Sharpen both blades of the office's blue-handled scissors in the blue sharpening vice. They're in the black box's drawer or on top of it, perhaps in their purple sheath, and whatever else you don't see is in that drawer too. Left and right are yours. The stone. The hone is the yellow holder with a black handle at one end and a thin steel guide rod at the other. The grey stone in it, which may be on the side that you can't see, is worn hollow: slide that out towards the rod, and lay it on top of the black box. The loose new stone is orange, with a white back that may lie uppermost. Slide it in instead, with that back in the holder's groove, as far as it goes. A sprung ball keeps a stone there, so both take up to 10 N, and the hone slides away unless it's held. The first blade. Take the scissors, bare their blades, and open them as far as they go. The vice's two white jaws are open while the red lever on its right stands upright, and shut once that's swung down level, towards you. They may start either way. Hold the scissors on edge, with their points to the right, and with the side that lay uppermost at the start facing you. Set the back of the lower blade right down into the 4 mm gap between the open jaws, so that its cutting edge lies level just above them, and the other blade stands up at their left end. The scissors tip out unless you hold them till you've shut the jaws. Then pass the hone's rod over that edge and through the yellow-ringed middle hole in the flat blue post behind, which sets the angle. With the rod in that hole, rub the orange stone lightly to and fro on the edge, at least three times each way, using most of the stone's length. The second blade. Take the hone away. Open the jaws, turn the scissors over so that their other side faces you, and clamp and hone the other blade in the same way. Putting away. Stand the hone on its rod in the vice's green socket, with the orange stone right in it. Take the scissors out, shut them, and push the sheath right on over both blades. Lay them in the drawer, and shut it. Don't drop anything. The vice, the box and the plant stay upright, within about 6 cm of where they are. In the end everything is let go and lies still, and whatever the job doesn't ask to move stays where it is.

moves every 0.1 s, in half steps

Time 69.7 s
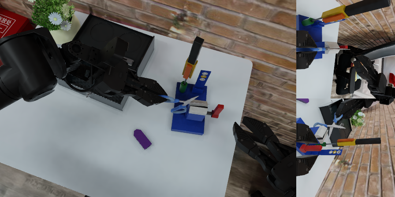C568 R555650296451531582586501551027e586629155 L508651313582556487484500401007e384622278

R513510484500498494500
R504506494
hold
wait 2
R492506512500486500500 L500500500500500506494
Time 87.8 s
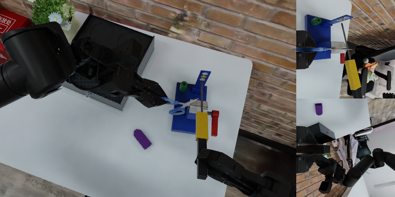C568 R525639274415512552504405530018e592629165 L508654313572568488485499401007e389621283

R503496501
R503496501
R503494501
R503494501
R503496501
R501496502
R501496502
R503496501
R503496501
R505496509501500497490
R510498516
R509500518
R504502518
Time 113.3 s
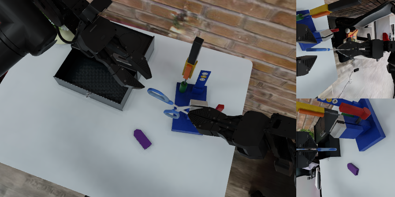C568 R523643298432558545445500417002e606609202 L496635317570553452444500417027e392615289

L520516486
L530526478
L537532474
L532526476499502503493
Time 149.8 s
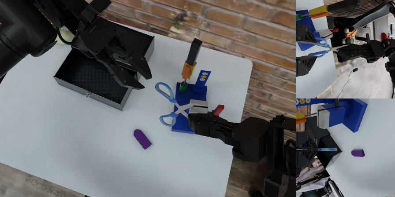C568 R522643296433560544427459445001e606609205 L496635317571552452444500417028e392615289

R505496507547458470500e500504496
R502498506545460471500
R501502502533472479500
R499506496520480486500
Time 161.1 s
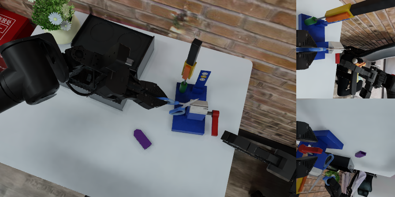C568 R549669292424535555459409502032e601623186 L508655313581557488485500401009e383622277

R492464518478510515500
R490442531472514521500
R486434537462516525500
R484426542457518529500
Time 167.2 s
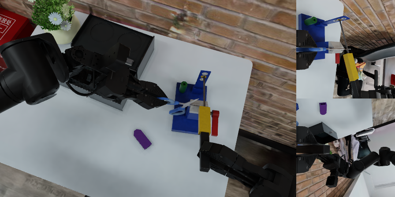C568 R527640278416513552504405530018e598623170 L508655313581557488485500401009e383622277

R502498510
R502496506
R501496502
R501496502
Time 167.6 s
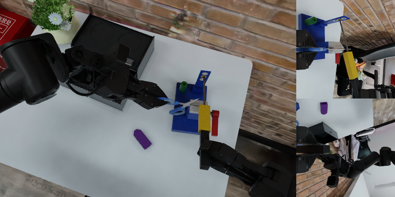C568 R527640279416513552504405530018e598624172 L508655313581557488485500401009e383622277

R501494502
R501496502
R501496502
R501496502
R501496502
R501496502
R501496502
R503496501
hold
R502502512
R504506522
R505510524504500500490
R505514519
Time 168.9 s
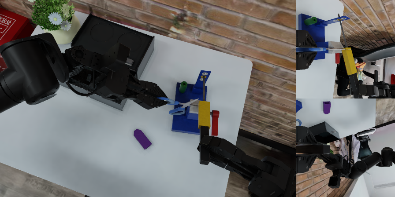C568 R527642282415512552503404528018e597626175 L508655313581557488485500401009e383622277

R502516510506500500490
R500520500508500499490
R503518514
R507516531
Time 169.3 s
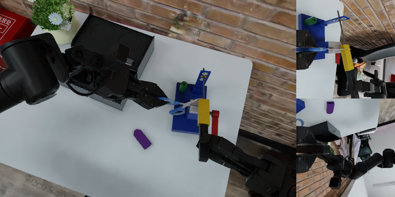C568 R528645285415510552504403524018e594630178 L508655313581557488485500401009e383622277

R507518548
R509522559
R507520555
R507518548
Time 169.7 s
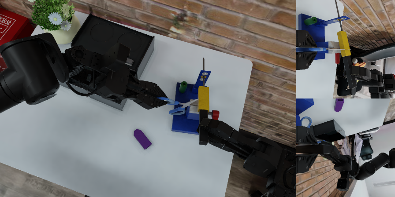C568 R529648295415509552504403524018e592633188 L508655313581557488485500401009e383622277

R506512528
R503508509
R500506500
R500506500
R500506500
R500506500
R502506499
R502506499
R500504500
R499504498
R499504498
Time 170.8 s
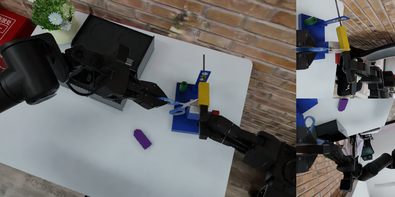C568 R529648298415510553504403524018e592633191 L508655313581557488485500401009e383622277

R501504497
R501504497
R500498483
R496490467496500500490
R493486447
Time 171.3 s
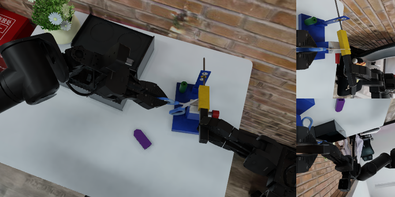C568 R529647295416511553504403526018e593633188 L508655313581557488485500401009e383622277

R492484437
R494486443
R495488451
R496494472
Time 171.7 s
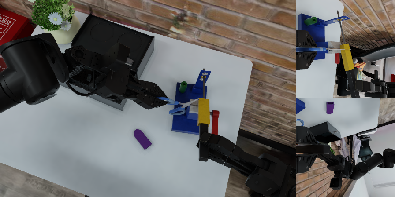C568 R528644284416511552503403526018e595629177 L508655313581557488485500401009e383622277

R498498490
hold
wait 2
R503508514
R505514530
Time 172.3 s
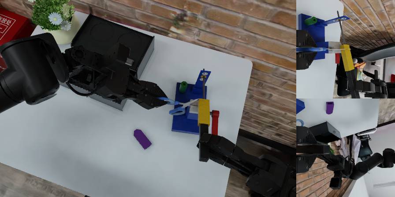C568 R528644284415511552504403526018e595629177 L508655313581557488485500401009e383622277

R508518550
R508522561
R507520555
R506516545
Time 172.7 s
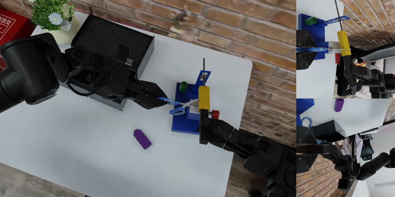C568 R529647295415510552504403526018e593632188 L508655313581557488485500401009e383622277

R503512525
R500508511
R496498484
R495492468
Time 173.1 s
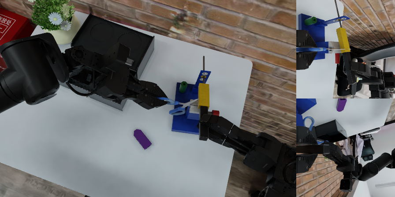C568 R529648297416511553504403526018e592633190 L508655313581557488485500401009e383622277

R493488447
R492484439
R492486443
R493490453
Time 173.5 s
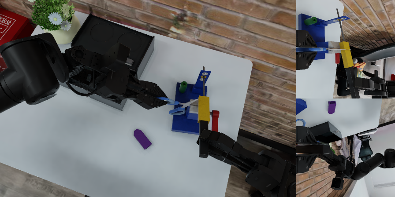C568 R528645285416511552503403526018e595629179 L508655313581557488485500401009e383622277

R497494474
R499500492
R504508516
R505514532
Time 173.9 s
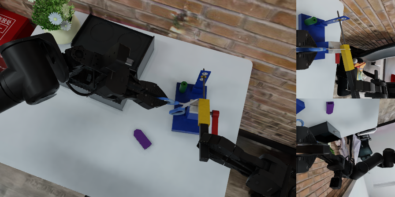C568 R528644284415511552504403526018e595629177 L508655313581557488485500401009e383622277

R505518549
R507520559
R507520555
R507518547
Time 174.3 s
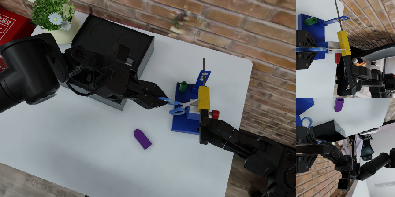C568 R529647295415510552504403526018e593632188 L508655313581557488485500401009e383622277

R503512526
R501506508
R496498484
R495492468
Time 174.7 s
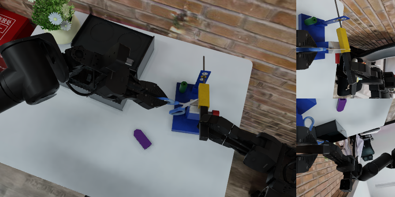C568 R529648297416511553504403526018e593633190 L508655313581557488485500401009e383622277

R493488447
R492484439
R492486443
R493490453
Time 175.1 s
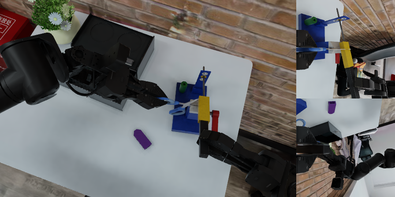C568 R528645285416511552503403526018e595629179 L508655313581557488485500401009e383622277

R497494474
R499500492
R504508516
R505514532
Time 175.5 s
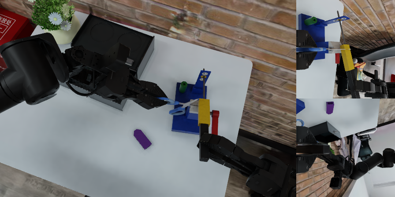C568 R528645285415511552504403526018e595629178 L508655313581557488485500401009e383622277

R505518549
R507522559
R507520555
R507518547
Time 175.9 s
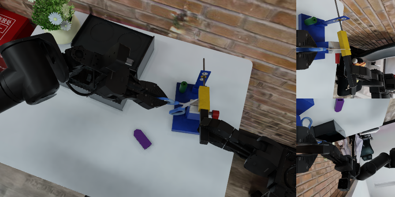C568 R529647294415510552504403526018e593632188 L508655313581557488485500401009e383622277

R503512525
R499506509
R498506501
R500506500
R500504500
R500504500
R498504501
R498506501
R500504500
R500504500
R500504500
R500504500
R499504498
R496498482
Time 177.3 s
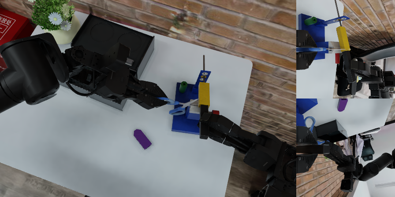C568 R530648298416511552504403526018e592633191 L508655313581557488485500401009e383622277

R495492468
R493486447
R492484437
R492486443
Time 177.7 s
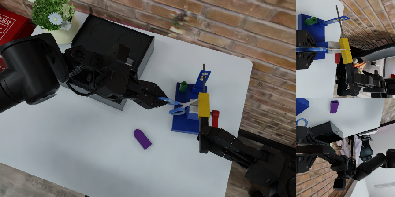C568 R528646289416511553503403526018e595630182 L508655313581557488485500401009e383622277

R493488453
R497494474
R498498490
R500488494498500501490
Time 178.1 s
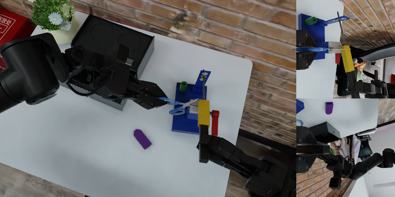C568 R527644283416511552504404526018e596628176 L508655313581557488485500401009e383622277

R499476492494500500490
R495472470
R491474448
R494454460486500503490
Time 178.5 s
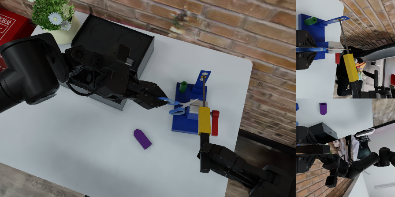C568 R527640277416513552503404529018e599622170 L508655313581557488485500401009e383622277

R499434479474500505490
R500416511462498506490
R500406536449498506490
R499412560449498506490
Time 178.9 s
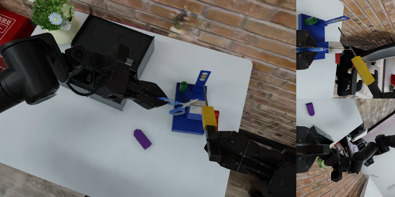C568 R528624281415526545509422562018e607607173 L508655313581557488485500401009e383622277

R496424576451498505490
R495424589452500509490
R495420596455500510490
R493430607455510512490
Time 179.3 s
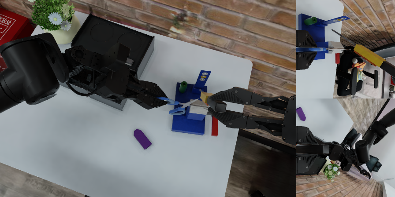C568 R528613299414537534514454588018e606612194 L508655313581557488485500401009e383622277

R487438616455518512490
R482460618458526513490
R477476622461536515490
R476488609464536513490
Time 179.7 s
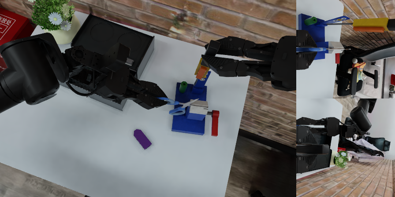C568 R525609323418541540538487591018e600611217 L508655313581557488485500401009e383622277

R478490596470532511490
R485502559484520508490
R488514526495508504490e477516519
R497514510e488514507
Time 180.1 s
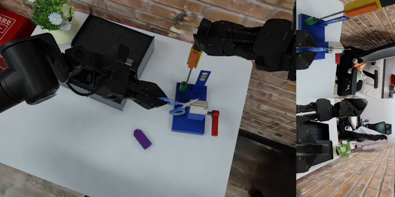C568 R523611334422543546550499587018e594611227 L508655313581557488485500401009e383622277

R497500503
R501490502
R500492500
R500492500
R498492501
R501494502
R501492502
R499492503
R498492501
R498492501
R500492500
R501492502
R496504501
R494514502500498500490
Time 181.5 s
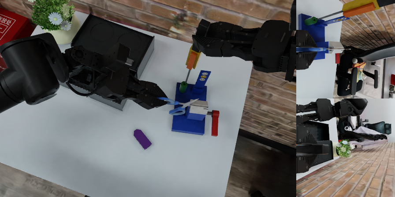C568 R523612334422542546550500586018e594612227 L508655313581557488485500401009e383622277

R496520501
R498518501
R497532499
R500546500
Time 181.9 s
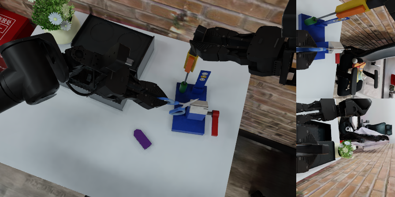C568 R522618334421542545549500587018e593614226 L508655313581557488485500401009e383622277

R500550500
R500542500
R500522500500500500523
R500506500500500500523
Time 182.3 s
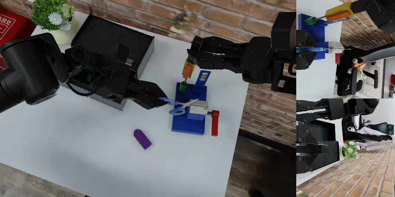C568 R522625334421543544549500587026e593617224 L508655313581557488485500401009e383622277

R500498500500500500520
R500496500500502500508
hold
R501496502
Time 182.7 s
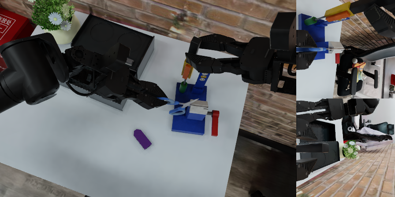C568 R522625334421543544549500587039e593617224 L508655313581557488485500401009e383622277

R503496503
R503496501
R503496501
R503496501
R519488493
R534478483
R559488463516494492500
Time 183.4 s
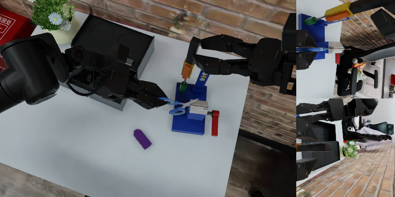C568 R527623331421542545549497587039e596617220 L508655313581557488485500401009e383622277

R573500443531488484500
R573534437542484476500
R557554436551478471500
R548570433549476471500
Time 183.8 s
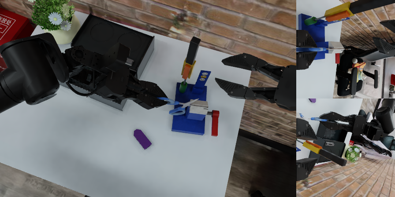C568 R539628319422541548531459586039e602618202 L508655313581557488485500401009e383622277

R548568440549478471500
R543570444551480471496
R538572446551480471500e486530462
R529582447555478469495e478536480
